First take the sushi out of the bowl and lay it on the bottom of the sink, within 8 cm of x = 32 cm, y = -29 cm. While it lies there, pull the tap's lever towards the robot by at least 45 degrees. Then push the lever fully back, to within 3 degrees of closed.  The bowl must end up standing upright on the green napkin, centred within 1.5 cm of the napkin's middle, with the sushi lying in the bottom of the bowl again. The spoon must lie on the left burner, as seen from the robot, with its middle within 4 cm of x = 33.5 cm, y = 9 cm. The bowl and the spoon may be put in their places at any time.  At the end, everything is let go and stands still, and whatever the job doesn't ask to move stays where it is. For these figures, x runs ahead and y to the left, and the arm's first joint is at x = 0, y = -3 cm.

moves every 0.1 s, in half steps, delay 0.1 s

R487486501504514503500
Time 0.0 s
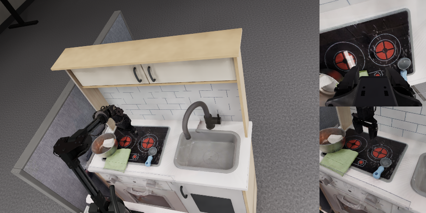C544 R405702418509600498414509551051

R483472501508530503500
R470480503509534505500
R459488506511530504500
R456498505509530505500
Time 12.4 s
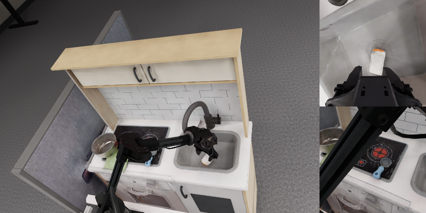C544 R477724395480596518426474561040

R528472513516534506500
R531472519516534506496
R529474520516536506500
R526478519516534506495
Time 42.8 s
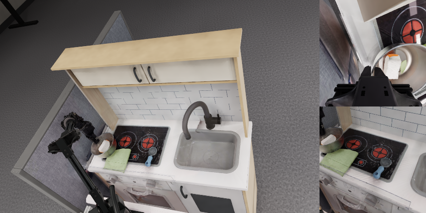C544 R358712426521597485420526555006

R505450496
R506444495
R524454476
R539472460
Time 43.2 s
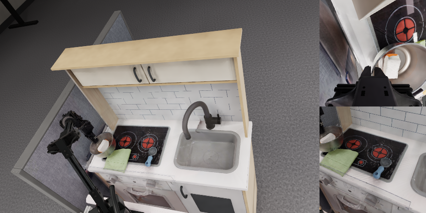C544 R362708420523596481421529554006

R540480462
R523480483
R516482488
R519486484
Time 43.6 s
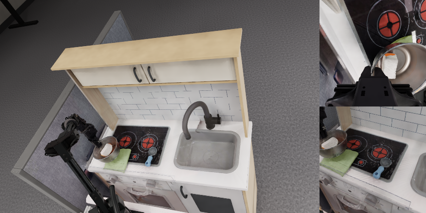C544 R366708415522596481421529555006

R521486484
R517486490
R513486494
R513486494
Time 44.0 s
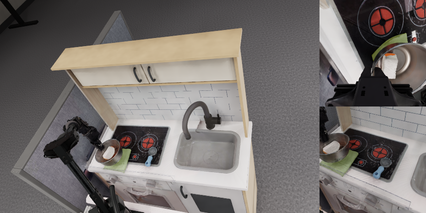C544 R369708411522596481422529555006

R512486497
R512486497
R511488495
R508486498
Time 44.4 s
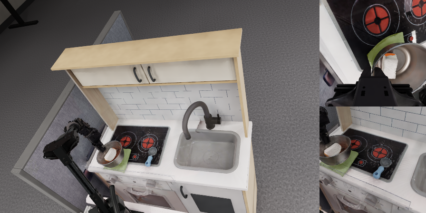C544 R372708409522596481422529555006

R504486503
R501486506
R503486505
R501486506
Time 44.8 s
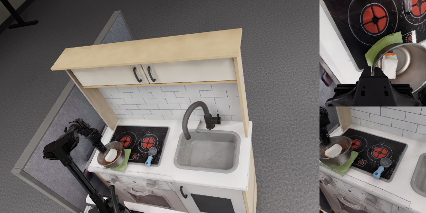C544 R372708409522596481422529555006

R501486506
R501490506
R502494504
R501496502
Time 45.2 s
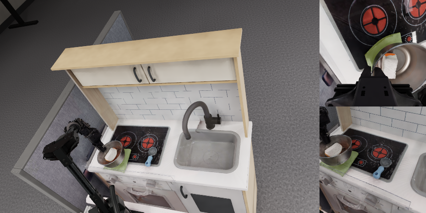C544 R372707409522596482421528555006

hold
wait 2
R495506504505500506495
R492510511510502511495
R492512511509502514495
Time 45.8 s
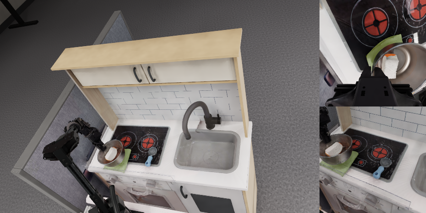C544 R372707411519597487420523555006

R495510503504500509495
R496510497
R496514495
R494516496
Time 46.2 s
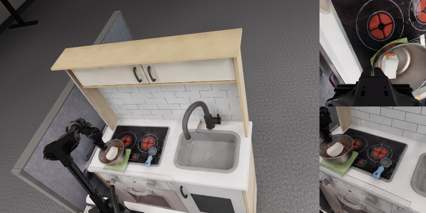C544 R372709412516598490419519556006

R494516496
R496512495496502502520
R496508495496502502519
R496504495498502501514
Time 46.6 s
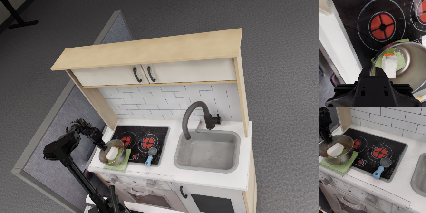C544 R371709413516598491419518556022

R494504496
R496506495
R497506495
R496504497
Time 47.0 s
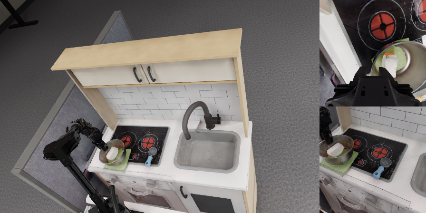C544 R371709412515598491419518556024

R499504498
hold
hold
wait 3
R500498500500500500476
